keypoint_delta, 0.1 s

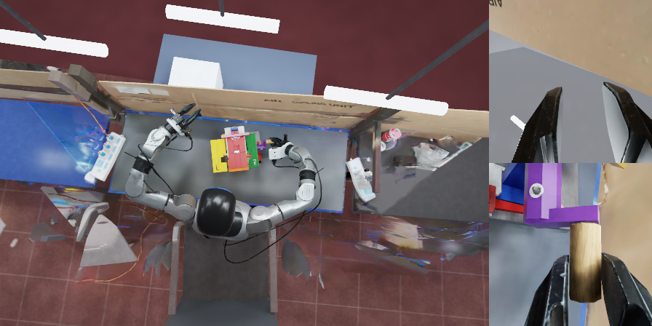R 124 1173 279, -61 62 49, -6 -65 76, 19. L -176 937 347, 73 5 68, -68 7 73, 25. Camera 1270, 0 99 15, 100 0 0

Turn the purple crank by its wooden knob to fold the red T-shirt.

R498504507498488510500513482 L500500500497500503503500497
